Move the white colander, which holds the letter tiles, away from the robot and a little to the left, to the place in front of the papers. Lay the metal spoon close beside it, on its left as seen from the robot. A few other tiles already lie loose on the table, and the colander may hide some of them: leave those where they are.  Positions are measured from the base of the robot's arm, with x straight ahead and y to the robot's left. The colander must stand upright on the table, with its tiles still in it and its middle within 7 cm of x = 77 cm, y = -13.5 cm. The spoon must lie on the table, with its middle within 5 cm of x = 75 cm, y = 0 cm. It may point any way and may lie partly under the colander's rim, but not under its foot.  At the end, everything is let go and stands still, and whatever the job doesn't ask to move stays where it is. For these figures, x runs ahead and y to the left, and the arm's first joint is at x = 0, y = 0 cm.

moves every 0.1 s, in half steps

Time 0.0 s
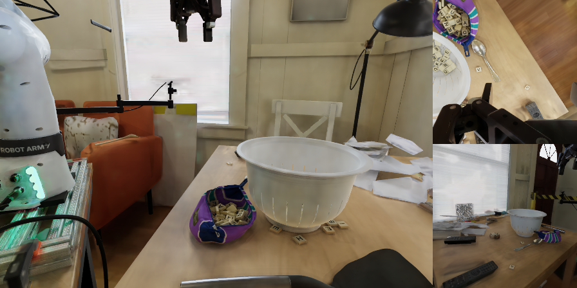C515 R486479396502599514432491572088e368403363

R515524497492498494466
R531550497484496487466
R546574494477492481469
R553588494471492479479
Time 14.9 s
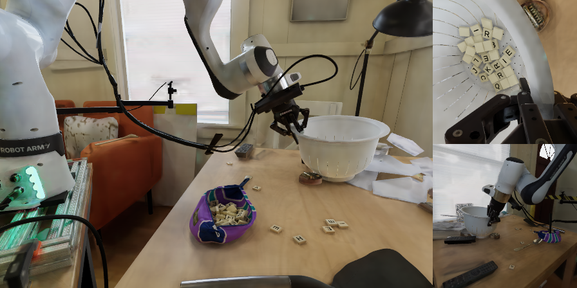C515 R568546436549587494419548534014e452426397

R492510501493500512490
R491512498494500511490
R491514498495500509490
R491514495495500509490
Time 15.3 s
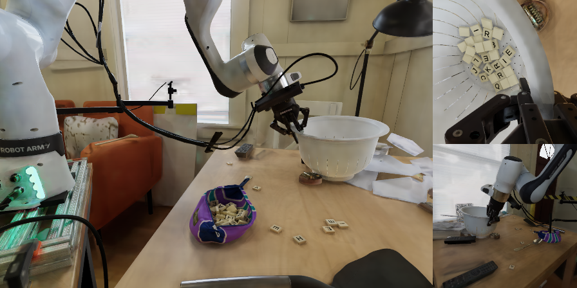C515 R568545436548587493419547534014e452426397

R491514495495500509490
R493514497495500509490
R493514497497500510490
R491514498498500509490
R491516498498498506490
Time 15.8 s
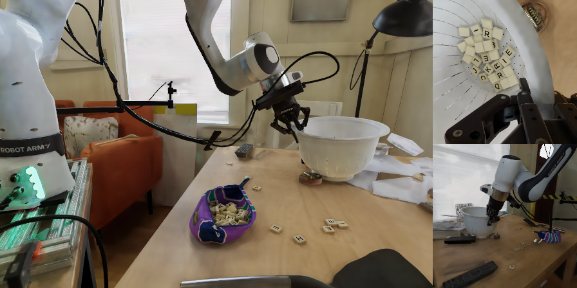C515 R568545436546588492418546533014e452426397

R491516498
R493516499
R492516501
R492516501
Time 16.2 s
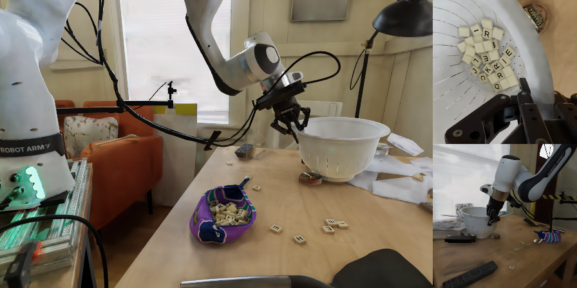C515 R568545435545589492417546532014e452426397

R493514502
R492514504
R492514504
R493512505
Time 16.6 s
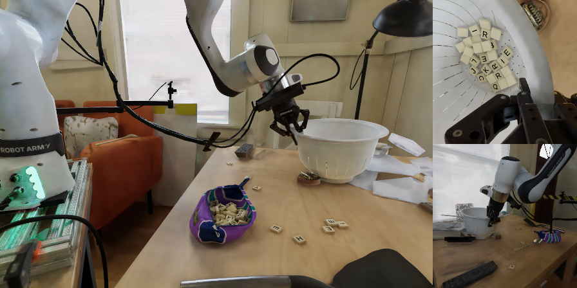C515 R567547435545589492416545532014e453426397

hold
hold
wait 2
R501494498
R503488497
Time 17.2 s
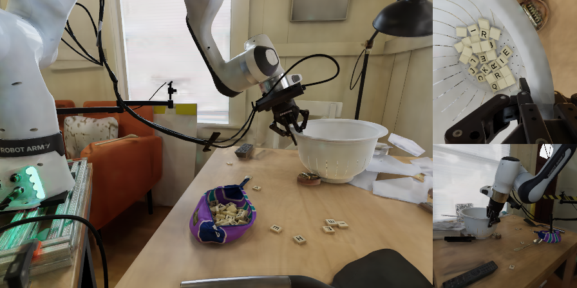C515 R567547436544589492416545531014e453426397

R504484495
R505478497
R504478495
R504478495
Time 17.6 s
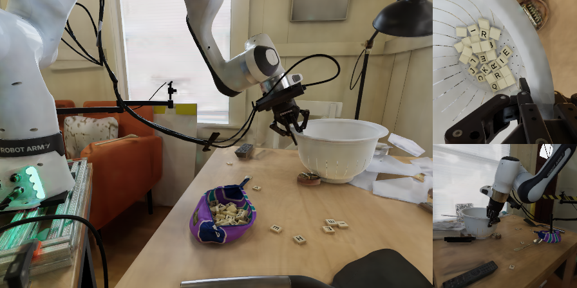C515 R567547436544589492416544532014e453426397

R504478495
R504478495
R504478495
R504480495
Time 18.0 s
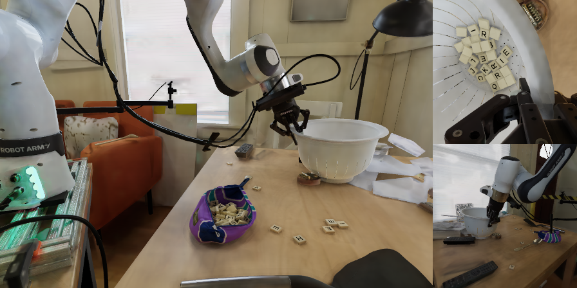C515 R567547435544590492416544532014e453426397

R503480497
R503482497
R501484498
R500486500
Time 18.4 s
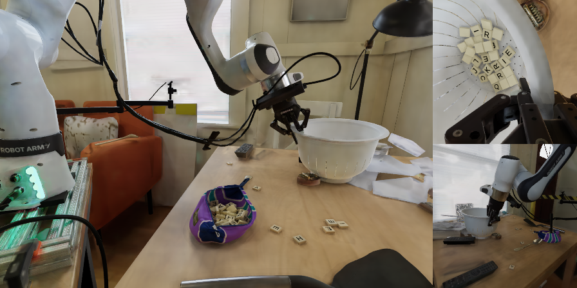C515 R568546435544590492416544533014e453426397

R503488500
R503488500
R503490500
R501490498
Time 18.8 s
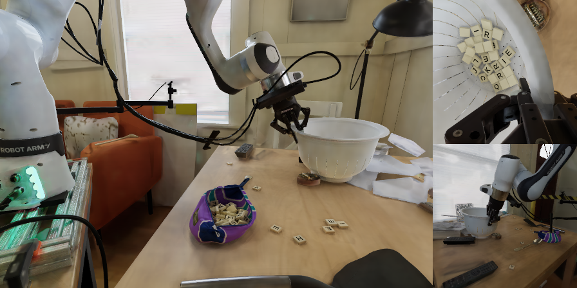C515 R568545435544589492416544532014e452425397

R501492498
R500496497
hold
hold
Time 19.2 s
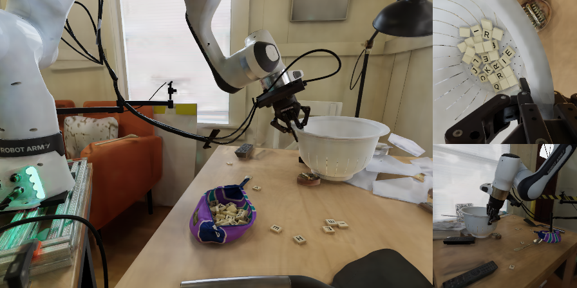C515 R568544435544589492416544532014e452425396

hold
hold
hold
hold
hold
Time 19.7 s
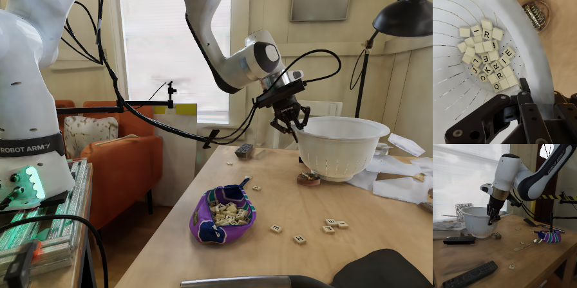C515 R568544435544589491416544532014e452425396

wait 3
R502504504503500497490
R503510505
R502514507504500495490
R501518508505500494490
R499518507505500494490
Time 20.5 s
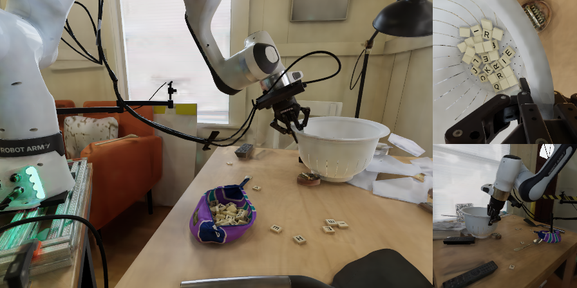C515 R567545435545589493417545532014e452425397

R498518506504502495490
R496516505
R493514505
R493512505
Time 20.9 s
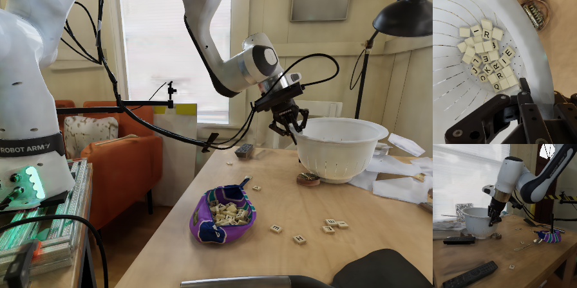C515 R567546434546589493417545532014e452425397

R493510502
R495510503
R496510505
R501510506499502502490
R504510508
R508510509499502504490
R510510510498502506490
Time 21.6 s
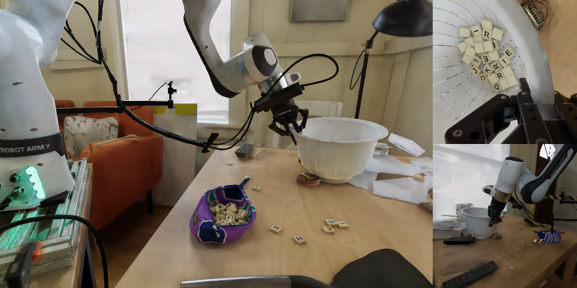C515 R567546434546588494417546532014e452425397

R510510510498502506490
R511510509
R512512507
R513512506
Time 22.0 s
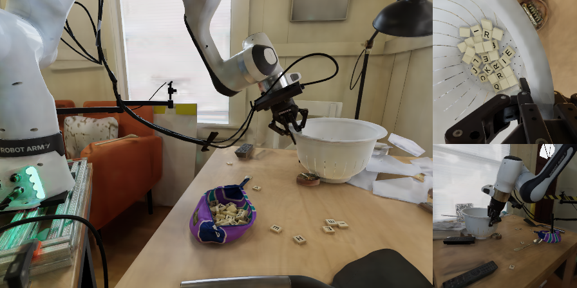C515 R566546435545589493417545532014e452425397

R512512504
R509512505
R506512502
R502512501
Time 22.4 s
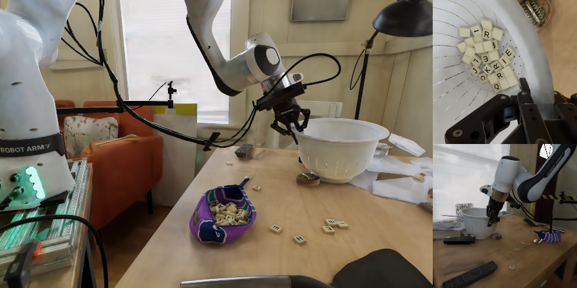C515 R568546436544589492417544533014e453426397

R499510502
R496510502
R496510502
R494508501
R494508501
R494508501
R494508501
R494508501
R494508501
R494508501
R496508499
R496508499
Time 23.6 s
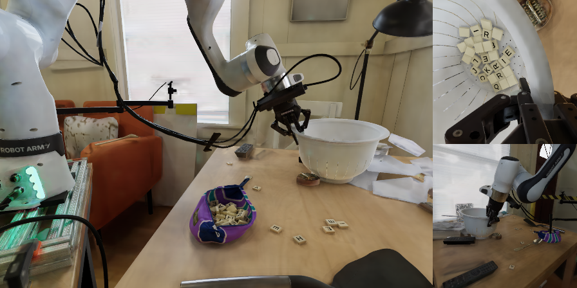C515 R568546436544589492416544533014e453427397

R496508499500500500533
R496508499500500500533
R496506499500500500532
R502492501501500498523
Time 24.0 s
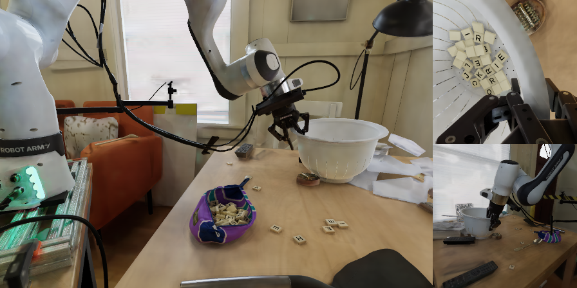C515 R567551435542590492415543532037e454428397

R506476502501500496513
R509472502501500496505
R504476501
R500482500
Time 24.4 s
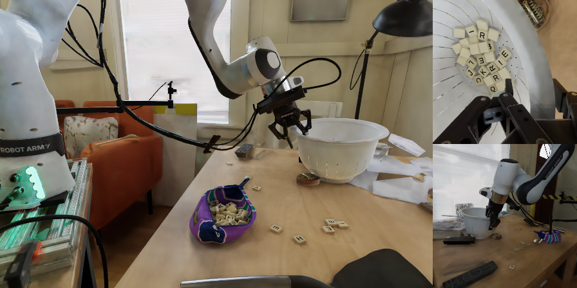C515 R568548436544590492416544532046e454428397

R498488499
R496496499
R493502499
R491504498
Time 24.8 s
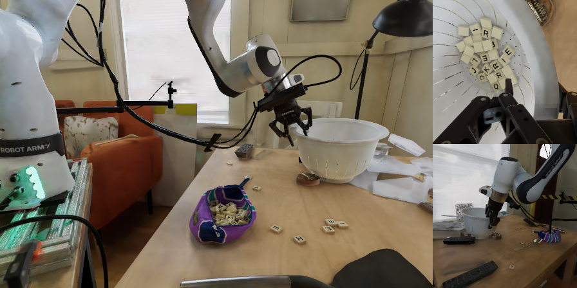C515 R569547436544589492416544532046e454427397

R493504497
R483476499
R470448502500502503500
R447412499502502510481
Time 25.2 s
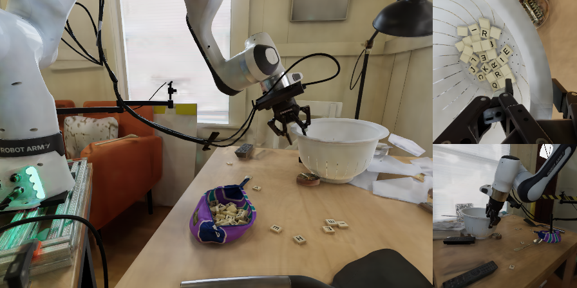C515 R567544437544590493416544533045e451425396

R423388494502502520481
R406404473501502524484
R398430454500500526494
R398458441500500523500
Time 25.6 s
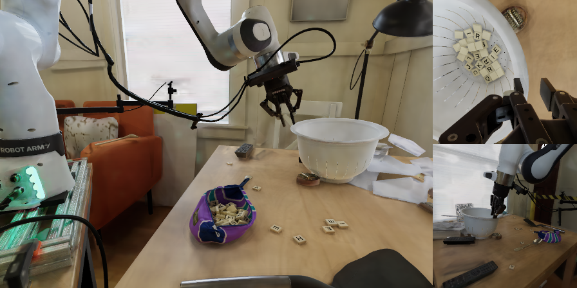C515 R556531435535594495413535535027e442415392

R401494435500500523500
R406514435501500524500
R408526436502500522500
R434520454502500517500
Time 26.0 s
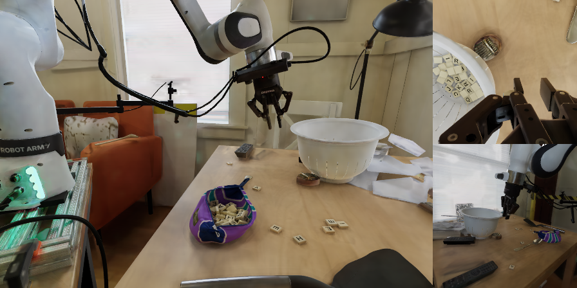C515 R543533426525597496410525536027e435410389

R440524457500500516500
R440528459502500517500
R434536454503500518500
R452524464502500514500
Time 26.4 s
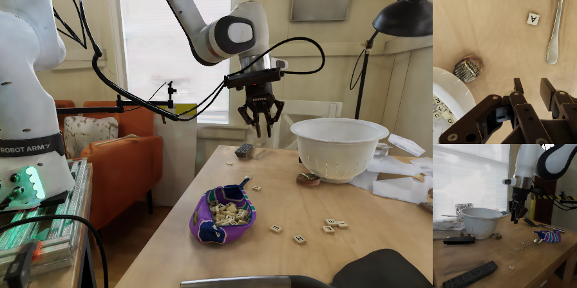C515 R534539420517599497409517537027e433408387

R452526461502498514500
R449528461503498515500
R441536455503500518500
R455526466503500513500
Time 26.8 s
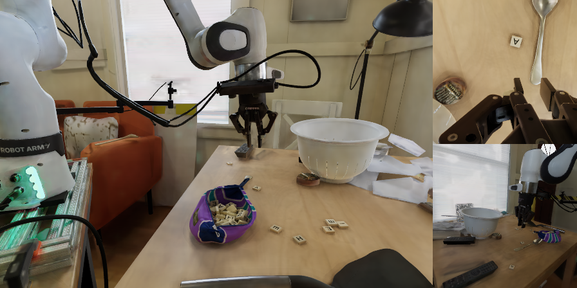C515 R526545413509600498408509537027e432408385

R458528466503500513500
R461528471503498513500
R463528473503498513500
R467528474504498511500
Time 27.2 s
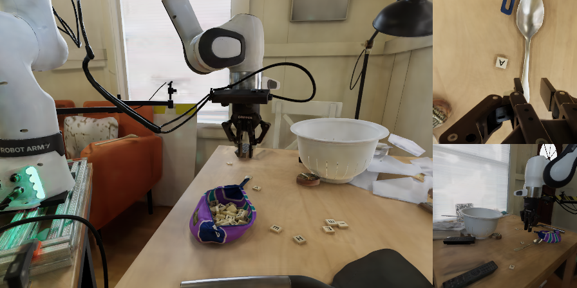C515 R519550408503600499407503538027e433408384

R477522481504500508500
R489522488
R498522496
R504522501
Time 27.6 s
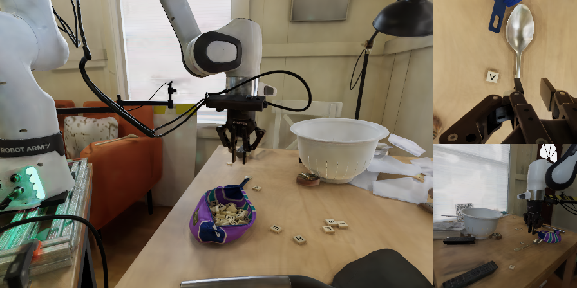C515 R515553405499600499408500538027e433408383

R510524503
R513526503
R514526501
R516526500
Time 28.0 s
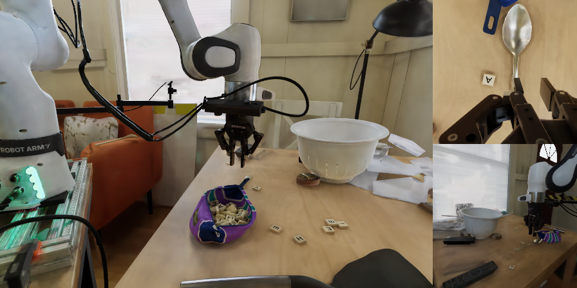C515 R514556405499600500408499538027e434409383

R517522498
R517516498
R518510499
R518508499
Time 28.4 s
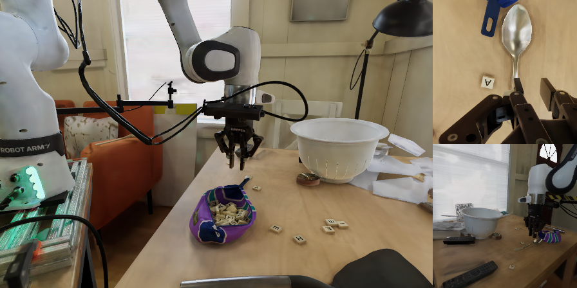C515 R514557405499600500408499539027e435409383

R520506501
R520506501
R517506501
R514506498
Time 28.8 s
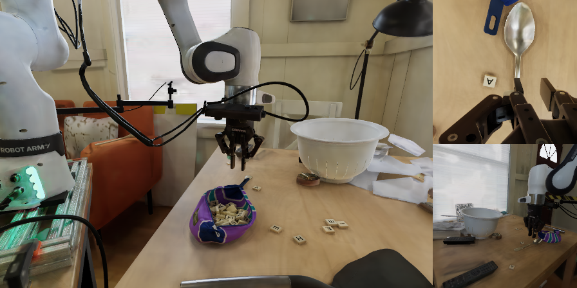C515 R515558405500600500407500538027e436410383

R513504500
R509502502
R506500502
hold
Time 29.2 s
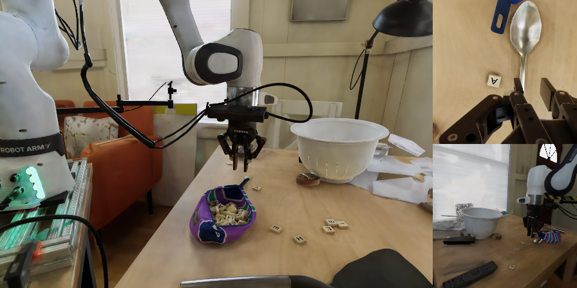C515 R517558405500600500407500537027e437410382

hold
R496498502
R496498502
R497498500
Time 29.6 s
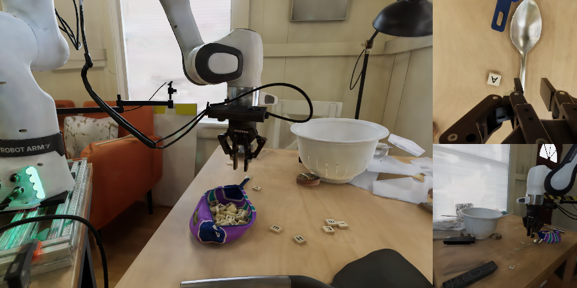C515 R517558405500600501407500537027e438411382

R496498499
R497498497
R497498497
R496498499
R496498499
R496498499
R495522496
R495546493
R496568489
R500584487
R503578493
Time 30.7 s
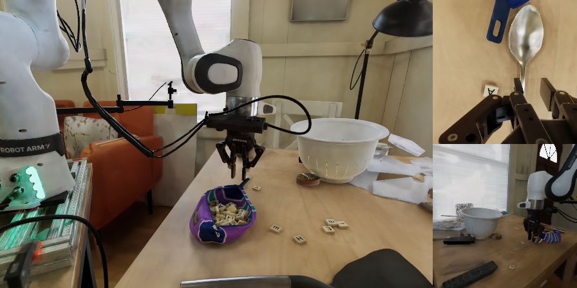C515 R515566403499600500407499537027e442414381

R507564498
R512544504
R516528505
R516516505498502496473
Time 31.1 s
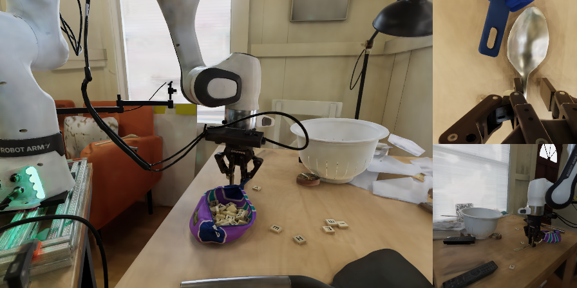C515 R514572403498600501407498537025e446417381

R516510505498502496473
R515506504498502496476
R513506503498502496486
R512508502498502496492
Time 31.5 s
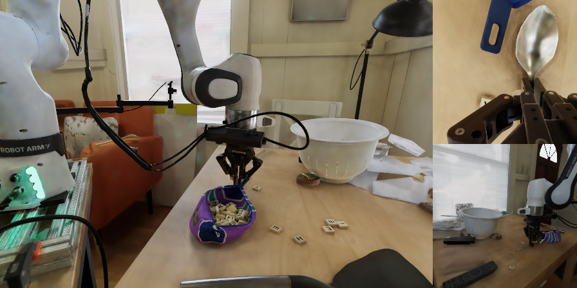C515 R515572403499600500407499537008e446417382

R512508502498502496492
R509506502500500497492
R506506502
R504506501
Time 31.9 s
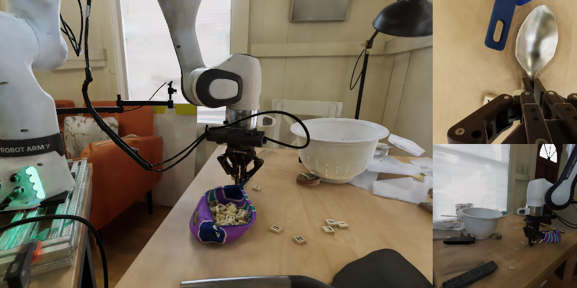C515 R516572403500600500407500537008e447418382

R503506500
R500506500
R498490509
R497474516
R495450529
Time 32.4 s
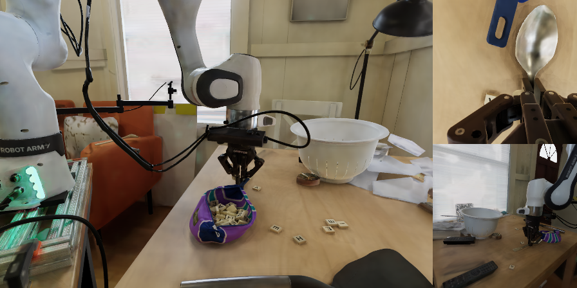C515 R517572404500600500407500537008e446417383

R493428538
R488416537
R482412529
R479428516499504504492
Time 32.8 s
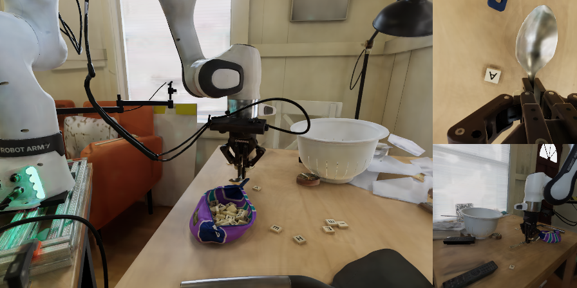C515 R518565410503600501407502536008e443415384

R477448507498504506492
R472464500498504506492
R470474499499502507492
R471476497499502507492
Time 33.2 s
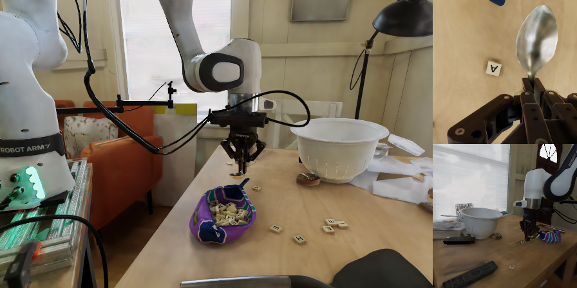C515 R518563411502600500407502537008e441413384

R471476497499502507492
R476476498
R481480498
R490486497
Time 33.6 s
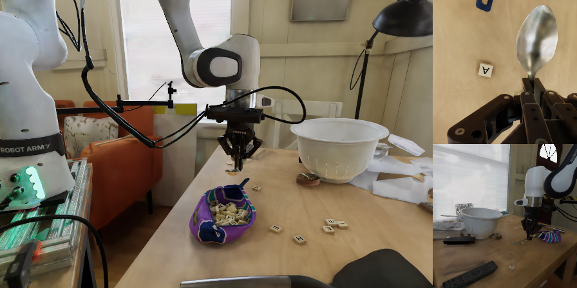C515 R515560411500600500408500538008e439412385

R495494496
R501502496
R503506497
R504506498
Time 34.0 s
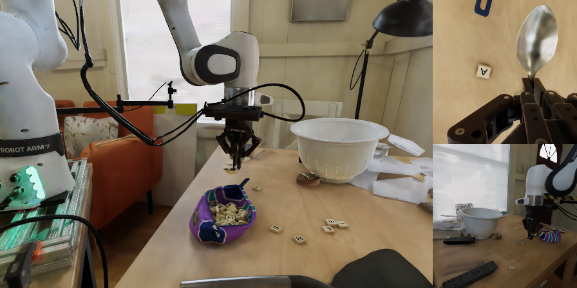C515 R515559410500600499407500537008e437411384

R504506501
R505506504
R505506504
R505506504
R505506504
R506504502
R507504503
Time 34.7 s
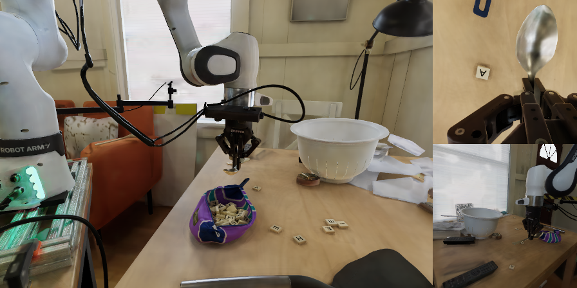C515 R514559410499600500407499537008e437411384

R507502503
R509500502
R506500502
R504500501
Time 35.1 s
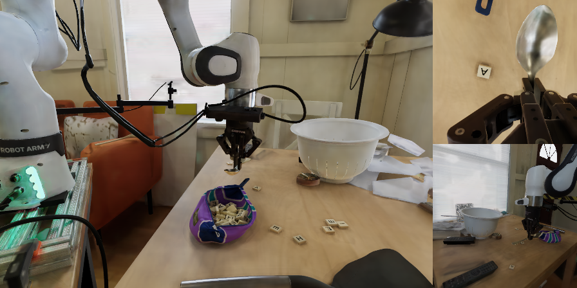C515 R515560410499600500407499537008e438411384

hold
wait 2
R517494524498504496492
R531490548496508492492
R543486571493512489492
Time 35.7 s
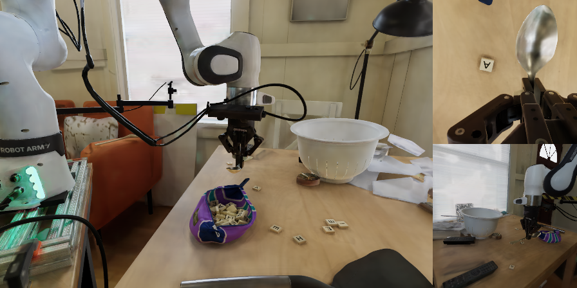C515 R517558414501600500408501539008e438412386

R550486581492514488492
R554488580489516488492
R555490575489518488492
R556492568488518490492
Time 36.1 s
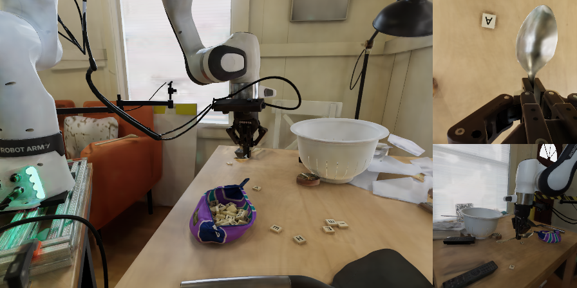C515 R525556428508600499411508545008e441414391

R554494567485518490492
R557494566483518492492
R557496569483518492492
R557496569485518490492
